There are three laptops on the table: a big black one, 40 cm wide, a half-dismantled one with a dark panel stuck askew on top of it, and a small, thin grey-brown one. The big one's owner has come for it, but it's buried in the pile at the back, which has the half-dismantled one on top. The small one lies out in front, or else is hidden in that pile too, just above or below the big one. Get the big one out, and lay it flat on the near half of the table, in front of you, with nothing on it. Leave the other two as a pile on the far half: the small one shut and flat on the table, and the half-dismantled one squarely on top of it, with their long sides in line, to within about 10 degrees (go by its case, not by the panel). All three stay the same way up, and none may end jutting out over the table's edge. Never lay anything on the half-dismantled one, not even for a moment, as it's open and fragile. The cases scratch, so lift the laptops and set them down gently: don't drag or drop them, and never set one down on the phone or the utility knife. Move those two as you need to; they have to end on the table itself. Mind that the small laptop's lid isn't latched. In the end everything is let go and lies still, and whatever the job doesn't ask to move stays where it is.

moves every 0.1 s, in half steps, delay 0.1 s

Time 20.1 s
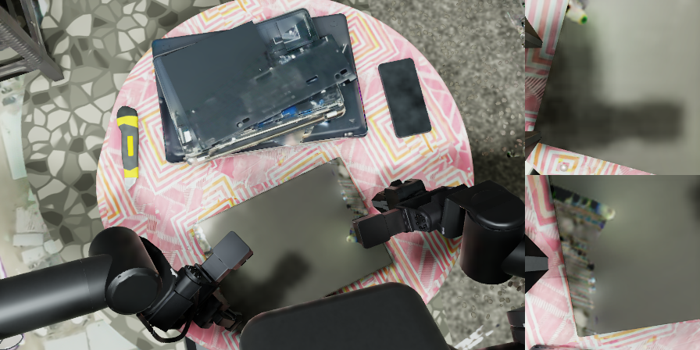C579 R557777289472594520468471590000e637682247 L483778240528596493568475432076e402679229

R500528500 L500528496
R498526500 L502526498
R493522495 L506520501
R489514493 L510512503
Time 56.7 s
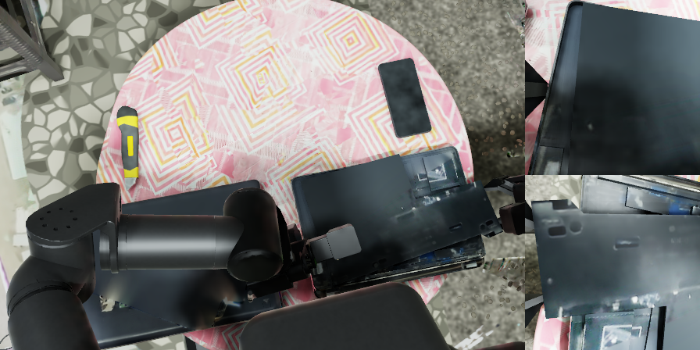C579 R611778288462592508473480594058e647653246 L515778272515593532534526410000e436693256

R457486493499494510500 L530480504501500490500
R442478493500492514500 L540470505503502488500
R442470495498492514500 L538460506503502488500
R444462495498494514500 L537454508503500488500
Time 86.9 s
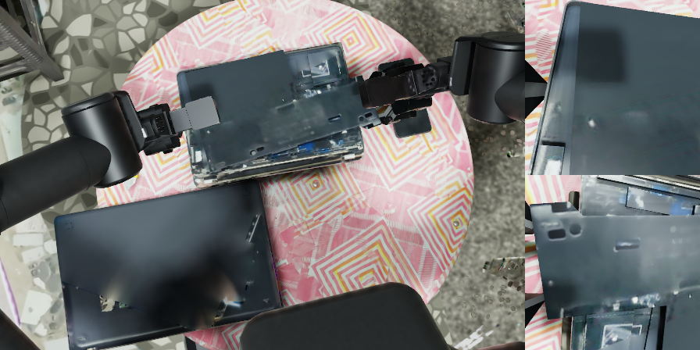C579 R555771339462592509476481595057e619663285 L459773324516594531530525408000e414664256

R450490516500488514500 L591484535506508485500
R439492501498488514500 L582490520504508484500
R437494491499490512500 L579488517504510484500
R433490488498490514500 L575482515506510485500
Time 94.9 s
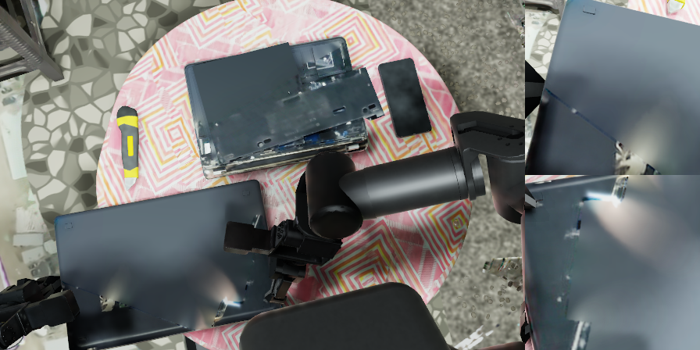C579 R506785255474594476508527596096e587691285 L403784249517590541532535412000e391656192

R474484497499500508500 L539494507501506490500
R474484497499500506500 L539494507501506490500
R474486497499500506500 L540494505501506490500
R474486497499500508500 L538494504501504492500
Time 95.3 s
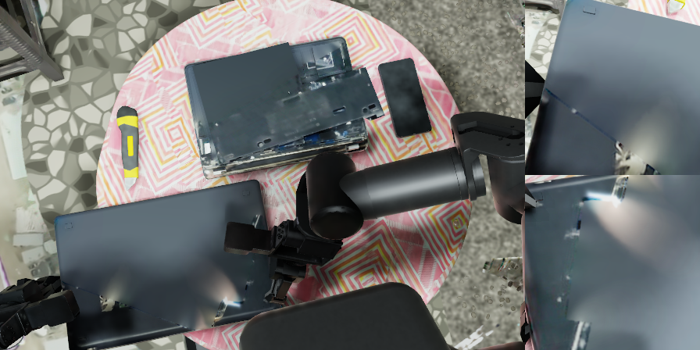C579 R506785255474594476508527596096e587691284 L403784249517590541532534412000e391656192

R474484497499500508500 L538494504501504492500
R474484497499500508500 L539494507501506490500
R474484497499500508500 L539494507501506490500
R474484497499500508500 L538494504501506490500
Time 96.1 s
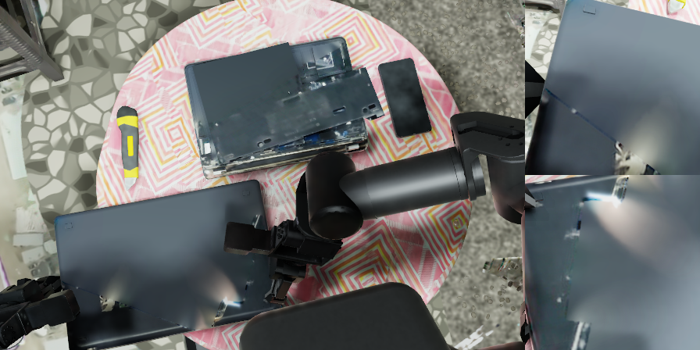C579 R506785255474593476508527596096e587691284 L403784249517590541532534412000e391656192

R464476494503500512500 L550486516503508488500
R453468492506500517500 L563478526506508485500
R455458491504500515500 L564468524506508485500
R453450490500500514500 L561460525508508485500
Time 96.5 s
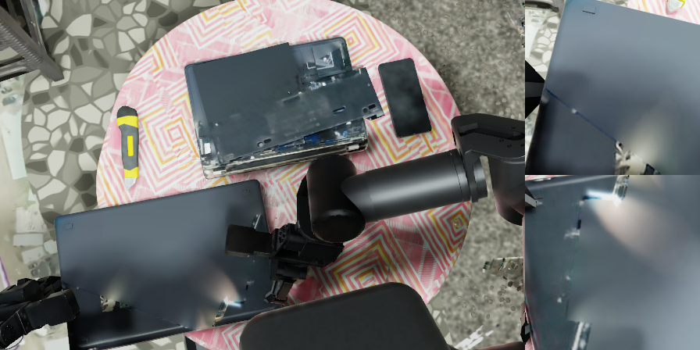C579 R506785255474594479508524597096e588692284 L403783249518590540532533411000e391656192

R460442495498500514500 L569454526508508487500
R465438506500502514500 L577452527508508487500
R488446513500500514500 L603458532508508485500
R507454513500500516500 L621466532508508485500
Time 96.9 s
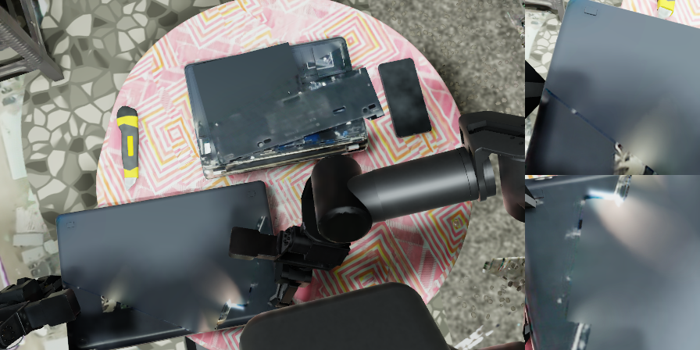C579 R509781254474594478508525597096e592690284 L406778250517590540532534412000e392654187

R526464515500500514500 L643470533508510483500
R535468512500500514500 L653474532506510483500
R539470513500498514500 L658476529504510482500
R539470513500498514500 L658476527504510484500
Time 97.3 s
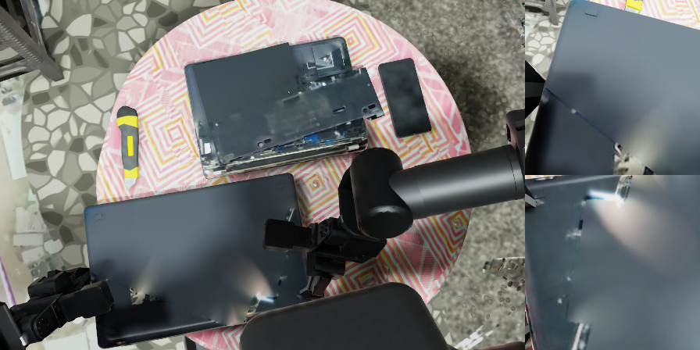C579 R524780258473594479507524597096e605684283 L421777254517589542533535412000e391655190

R537470512500498514500 L656474524504510484500
R537470512498498516500 L656472522504510482500
R535470510498498516500 L655474520504508482500
R535470510500498514500 L655474520504508482500
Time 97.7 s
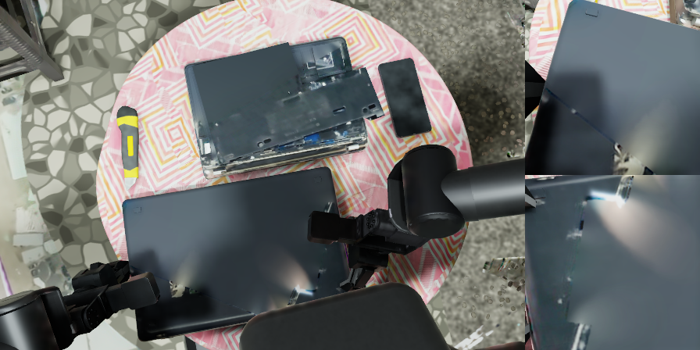C579 R542780261473594478507524597096e620676278 L438777257517589541533535412000e391659201

R533472512500498514500 L650472524506510485500
R531472514500498516500 L648470525506510485500
R519472510500496516500 L636470522504508482500
R507474505500496516500 L622470520506508483500
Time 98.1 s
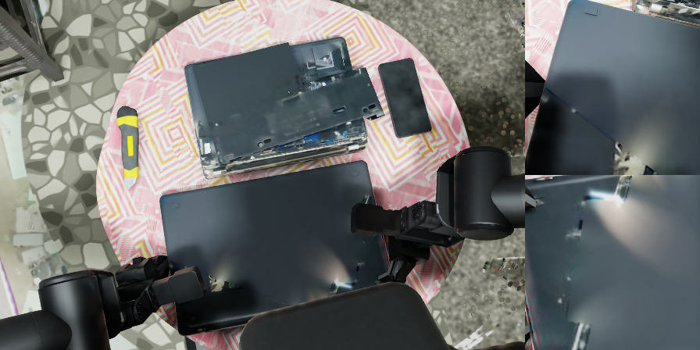C579 R559780264473594478507524597096e631668271 L456777259517590541533534412000e393666217

R484480502500496516500 L601478518506506485500
R472486501500496516500 L589484516506506485500
R454488499500496518500 L573488515506506485500
R444488495498496518500 L563488515506506485500
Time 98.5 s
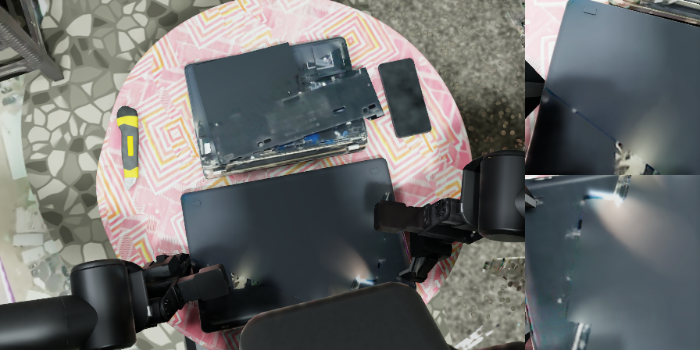C579 R567781266473594479507524597096e635665267 L464779260517590541532534412000e397671224

R440486493498496516500 L559482515506504483500
R442482493498496516500 L558478517506504483500
R442478493500494516500 L558474519506504483500
R442476493500494516500 L558472519508506485500
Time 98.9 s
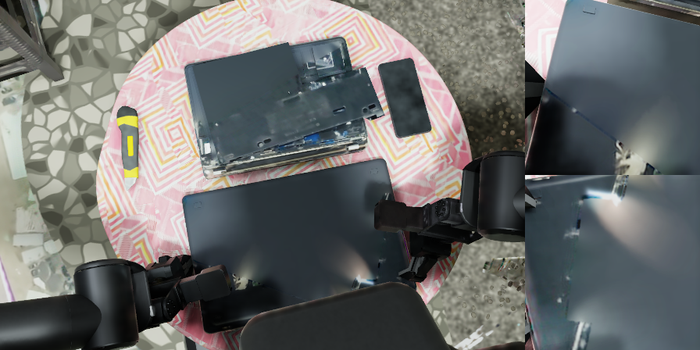C579 R568783266473594479508524597096e635666267 L465781260517590540532534411000e397672225

R440476493498496516500 L558470519508506485500
R440474493498496516500 L556470517506506485500
R440474493500494516500 L556470517506506485500
R440474493500494516500 L556470519508504485500
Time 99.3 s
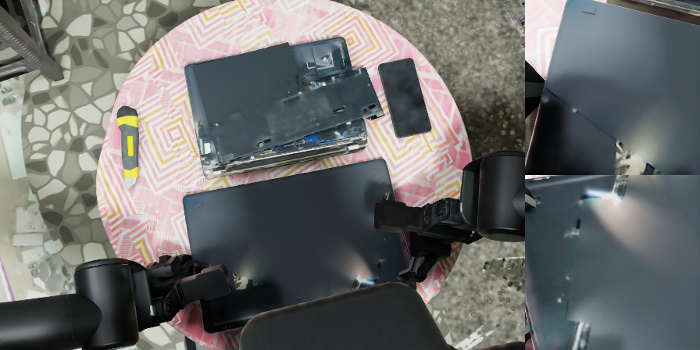C579 R568783266473594479508524597096e635666267 L465781260517590540532533411000e398673225

R440474493500494516500 L556470517508504485500
R440474493498494518500 L557472515506506485500
R440474493498494518500 L557472515506506485500
R446482494500496516500 L550482516506504485500
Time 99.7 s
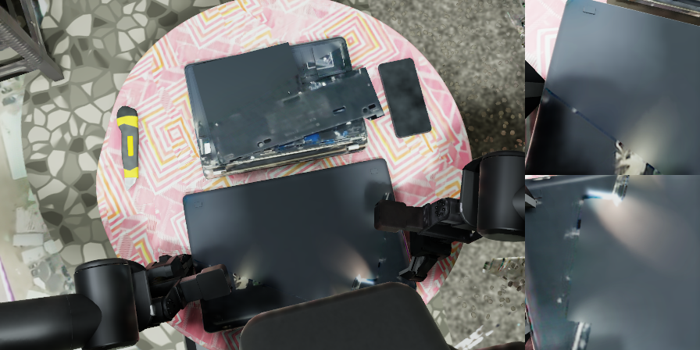C579 R568783266473594479508524597096e635666267 L465781260517590540532533411000e398673225

R450492496500496514500 L544492517508504487500
R464494500501498510500 L535494512505504491500
R478492501501498506500 L524492505503502492500
R495494507502500504500 L506496503502502496500
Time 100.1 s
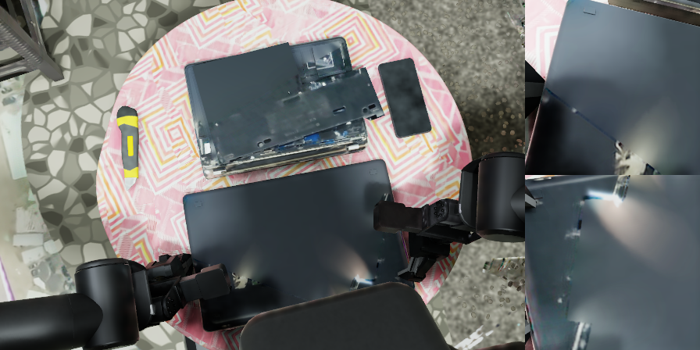C579 R568785266473594479508524597095e634667267 L464783260517590541532534412000e398673225

R511500511502500500500 L490500501500500500500
R519498512 L482498498
R525498509 L474496497
R515472506 L482472496
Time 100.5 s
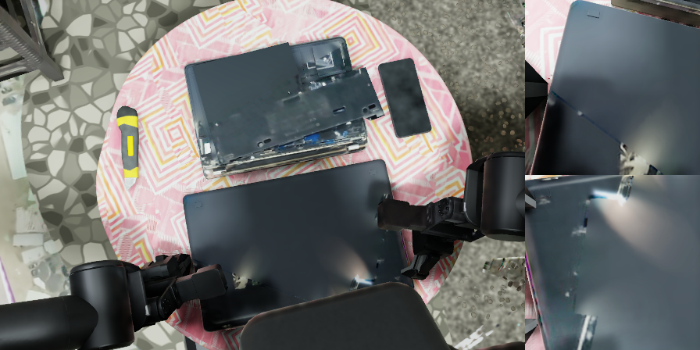C579 R570785267472594479507523597095e636665266 L462783260518590541532534412000e397672223

R507446505 L494446499
R505418511 L493418505
R508402515 L485402506
R523402527 L469400510
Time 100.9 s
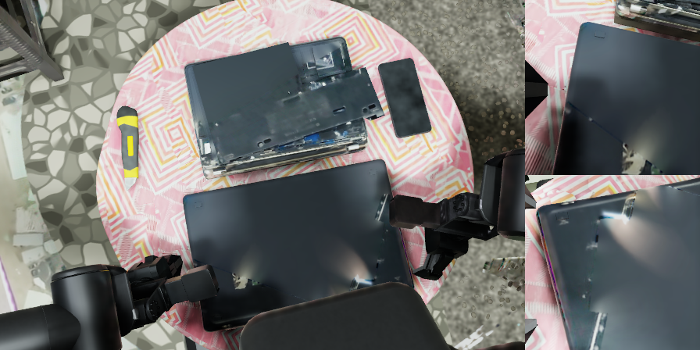C579 R573773267473594478507525597095e641659260 L460771259518590540532533411000e393665216

R534406536 L456404515
R538424537 L452422514
R534436536 L456434515
R527454525 L469454510
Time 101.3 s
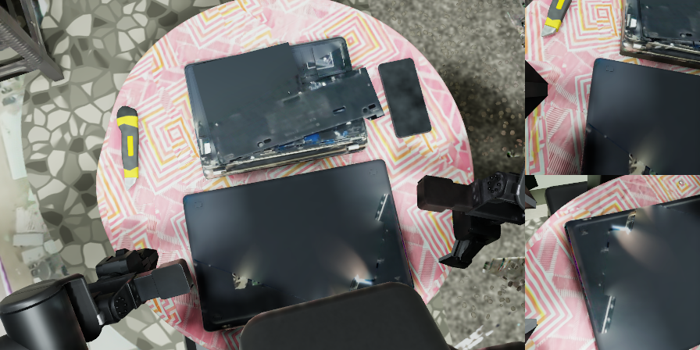C579 R579756272473594478507524597095e647650248 L451754261518590540532533411000e390655197

R518468520 L477464511
R507484511 L489480507
R501494508 L497492506
R500496504 L502496502
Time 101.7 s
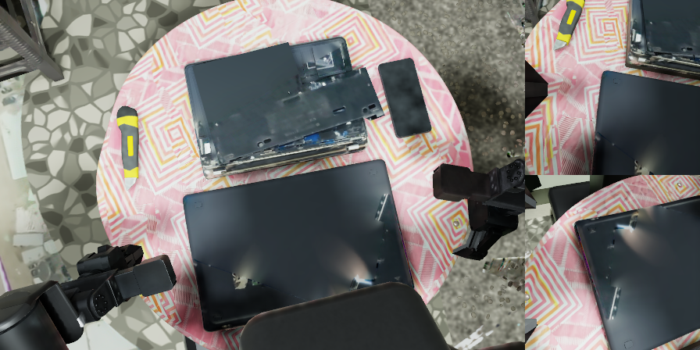C579 R582750274473594479507524597095e648648243 L447749262518590540532533411000e392653187

R500498504
R500498504
hold
hold
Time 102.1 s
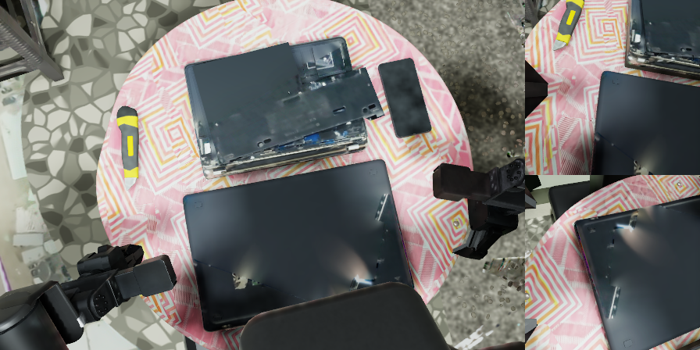C579 R582750275473594480507523597095e648648243 L447748262518590541532534412000e392653187

hold
hold
hold
hold
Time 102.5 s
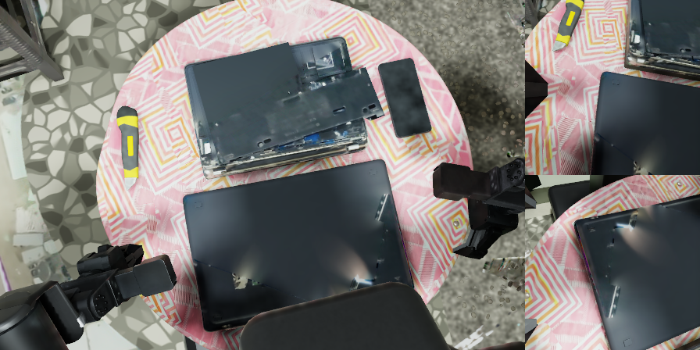C579 R582750275473594480507523597095e648648243 L447748262518590541532534412000e392653187

hold
hold
hold
hold
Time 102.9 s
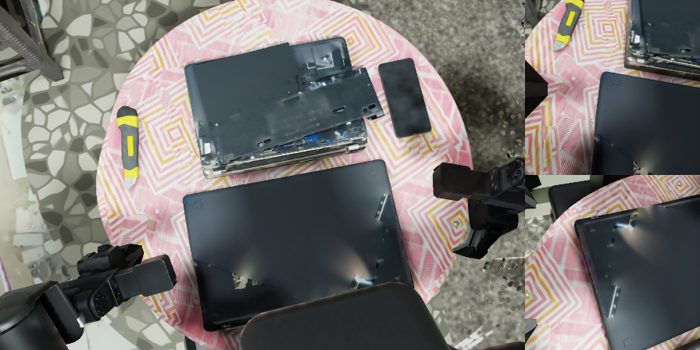C579 R582750275473594480507523597095e648648243 L447748262518590541532534412000e392653187

done
